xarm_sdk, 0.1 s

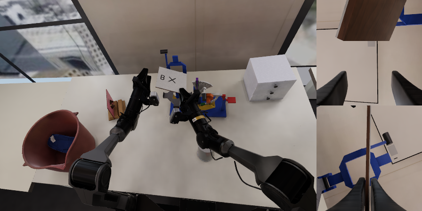R 422 68 279, 89 45 4, 16 -39 91, 4. L 482 216 323, 96 -23 14, 14 2 -99, 52. Camera -6 1 892, 50 22 -84, 12 -98 -18
right.set_servo_cartesian([421.7, 67.7, 278.7, 87.7, -24.6, 117.8])
right.set_gripper_position(32)
left.set_servo_cartesian([481.9, 216.4, 322.6, -82.1, 2.8, -103.1])
left.set_gripper_position(443)

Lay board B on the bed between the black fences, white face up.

right.set_servo_cartesian([423.8, 67.2, 246.9, 91.6, -12.0, 116.9])
right.set_gripper_position(0)
left.set_gripper_position(440)
